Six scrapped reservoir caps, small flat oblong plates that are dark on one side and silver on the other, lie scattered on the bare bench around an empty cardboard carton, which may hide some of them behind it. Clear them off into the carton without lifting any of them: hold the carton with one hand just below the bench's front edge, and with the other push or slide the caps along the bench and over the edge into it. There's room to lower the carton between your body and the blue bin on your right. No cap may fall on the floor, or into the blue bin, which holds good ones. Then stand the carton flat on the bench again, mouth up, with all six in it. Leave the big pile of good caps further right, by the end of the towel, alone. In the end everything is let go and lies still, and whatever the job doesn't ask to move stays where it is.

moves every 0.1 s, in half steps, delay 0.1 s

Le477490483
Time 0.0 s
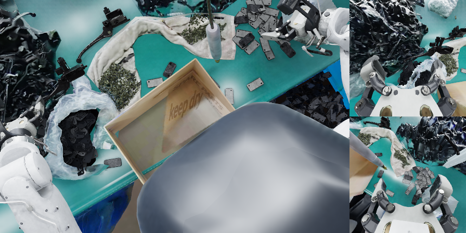C580 R566707355431559543550496586121e621692255 L397706290461560570588501548121e458696181

Le454480469
Le442470464
Le440466467
Le443464471
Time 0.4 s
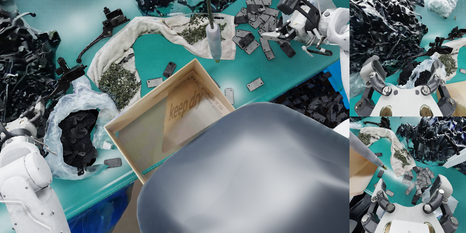C580 R566707355431559543550496586121e621692255 L397707290461560570588500548121e449691175

Le443460474
Le444456477
Le446452480
Le448450484
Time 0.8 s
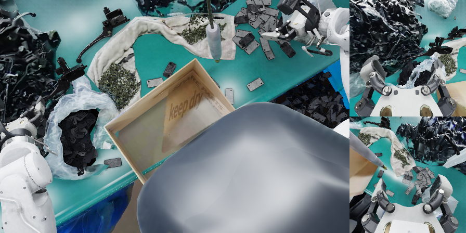C580 R566707355431559543550496586121e621692255 L397707290461560570588500548121e438683170

Le449446487
Le451442491
Le455440493
L497498501e457438497
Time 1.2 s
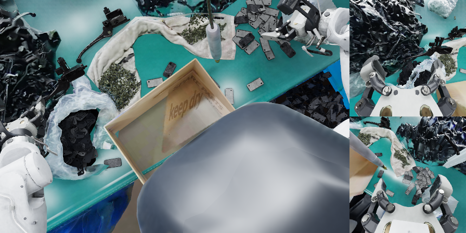C580 R566707355431559543550496586121e621692255 L397707290461560570588500548121e428672167

L497498501e460436501
L496496500e462434504
L494496499e465432507
L494496499e468432510
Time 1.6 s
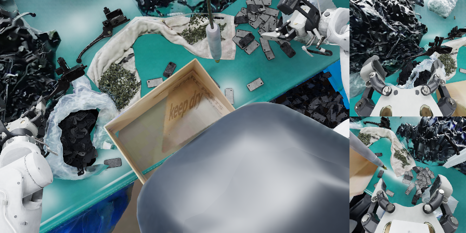C580 R566707355431559543550496586121e621692255 L397707290462560570588500548121e420660167

L496496500e473432514
L496496500e475430517
L496494500e479428522
L494494499e482430524
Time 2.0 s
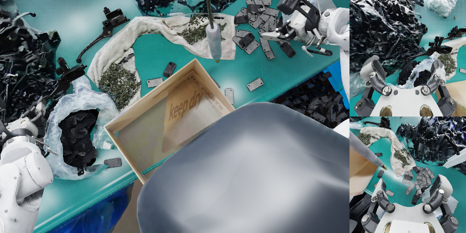C580 R566707355431559543550496586121e621692255 L398707290462560570588500548121e415646170

L494494501e487430528
L494494501e490430531
L498494503e495432535
L496494502e498434537
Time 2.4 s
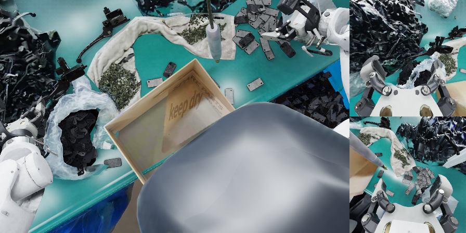C580 R566707355431559543550496586121e621692255 L397707289461560570587500548121e412633176

L496494502e502434539
L496494500e507434542
L494494501e510436544
L496494502e514440546
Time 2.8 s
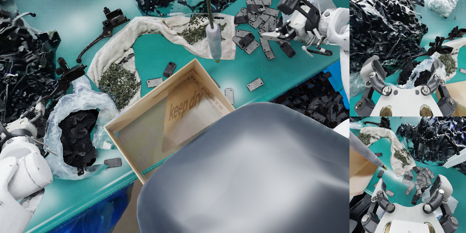C580 R566707355431559543550496586121e621692255 L397707289461560570587500548121e413620184

L497496501e518444547
L497496501e521446549
L497496501e525450551
L497496501e529452551
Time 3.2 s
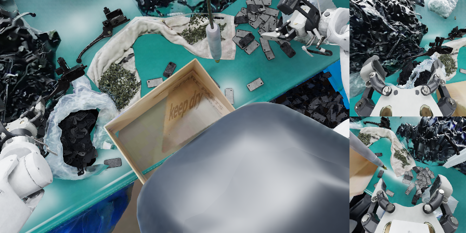C580 R566707355431559543550496586121e621692255 L397707290461560570587500548121e416610192

L497496501
hold
hold
hold
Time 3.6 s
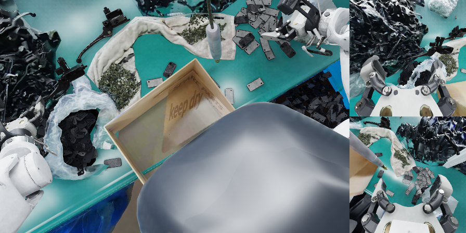C580 R566707355431559543550496586121e621692255 L397707290461560570588501548121e419604198

hold
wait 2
R471508513496494495460 L524498489493498496460
R443514523494486491460 L547496478485498490460
R403520538490476486460 L584492468476498482460
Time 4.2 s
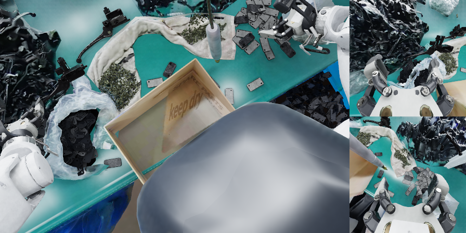C580 R563708356431561540548497588100e622691260 L399707288461563567587501549100e420602198

R382526549486472484460e503456643 L603486460471496479471
R368528549486468482466e484442658 L615482459469496478483
R372532547487466480480 L615482459468496480493
R369534524484464480493 L615484459468496480500
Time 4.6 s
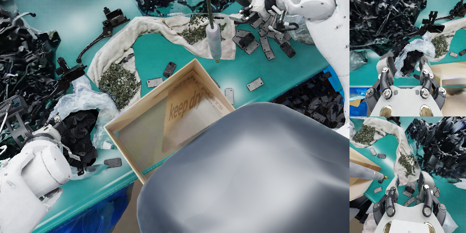C580 R540714365433572519529502596049e618684285 L419705278470582549585499553062e424594198

R366532506482462479500 L615484459469496478500
R368532469482460479500e388470588 L614484458469498478500
R373532442482460479500e392470567 L613484455469498478500
R392540420482460477500 L612486457468496480500
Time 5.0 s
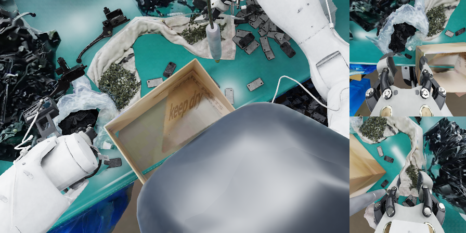C580 R515723362444582491503513599045e598679305 L443703268483595526582499557062e430587201

R395540411482460477500 L609486457468496480500e548468540
R407548416484466480500 L590500469479498485500e547474541
R417554422486470484500e402482510 L566512478490500494500
R447570441492482490500e440490502 L549524479495500497500
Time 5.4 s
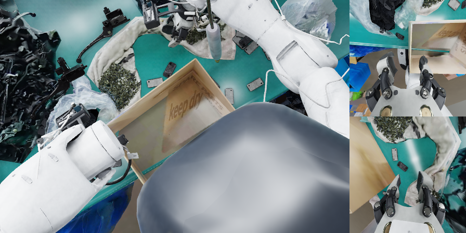C580 R496733345462587468481526595045e577677310 L462702260494600508580500560062e437583208

R471578460496492495500 L542528479
R494578472 L523520486e527492524
R493568474 L511508493e532482517
R498538485
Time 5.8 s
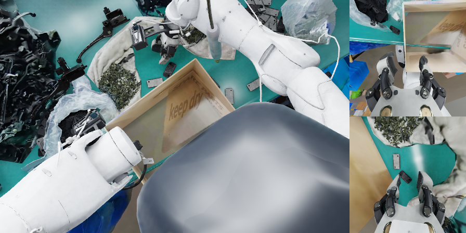C580 R490747337467587464476529593045e568677309 L469706257496600506580499560062e440583212

R501514491e504494505
Re506492509
R502500504
hold
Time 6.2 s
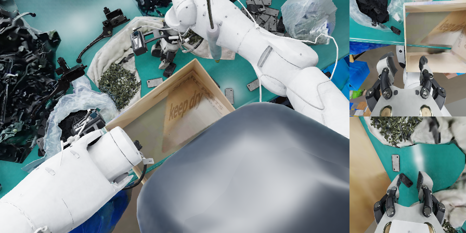C580 R490750335467587463476530592045e567677309 L469706257496600506580500560062e442582213

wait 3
L499522497
L500542496
L499560490
L501568491
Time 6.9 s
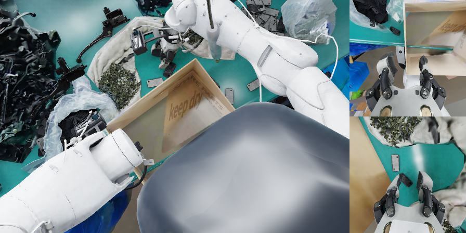C580 R490750336467587463476530592045e567677309 L469710257495600507580500560062e441584215

L499564490
L501556491
L500532496497500501460
L502512497497500501460
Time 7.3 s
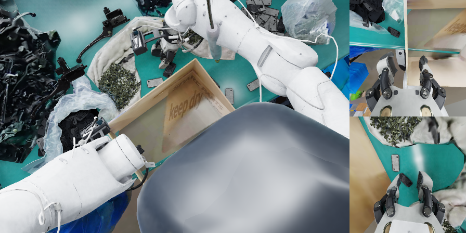C580 R490750335467587463476530592045e567677309 L469722256495600506580500560056e440592222

L500502500500500500460
L502502501500500500470
L502502501500500500483
hold
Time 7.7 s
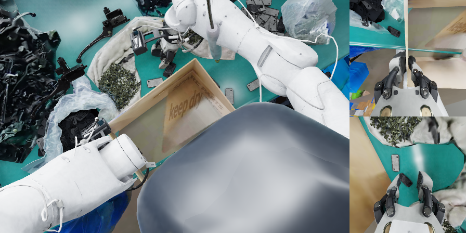C580 R490750335467587463476530592045e567677309 L469723255495600505580501560004e440593223

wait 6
L500474500
L500448500502500497498
L499418502
L494404501507500497498
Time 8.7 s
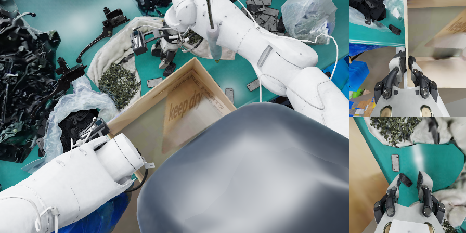C580 R490750335467587463476530592045e567677309 L469717255496600505580500560004e440589218

L467416482507502497498
L439434462
L418462439
L410478432
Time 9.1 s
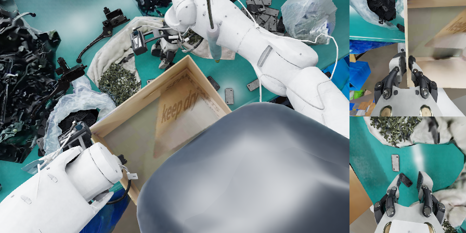C580 R490750335467587463476530592045e567677309 L461702249498600507581498558004e438579200

L406488425
L406488425
L406488427
L410488429
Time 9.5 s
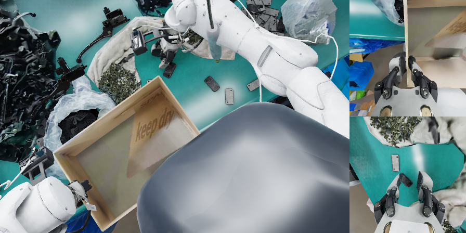C580 R490750335467587463476530592045e567677309 L442700234498600507581498558004e435576180

L431490448
L448492465
L475494484
L490498496
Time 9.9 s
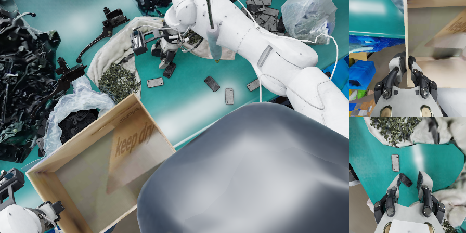C580 R490750335467587463476530592045e567677309 L430698225498600507581497559004e437575169

hold
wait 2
Re510478518
Re517454534
R510502506e512440541
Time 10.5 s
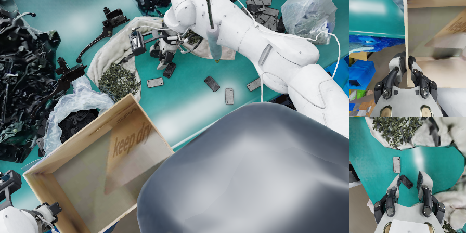C580 R488750334466586462476531592045e568674311 L429698224498600507580497559004e437575168

R514502508e504436538
R511502509e494432532
R509502508e483432527
R511502509e477432521
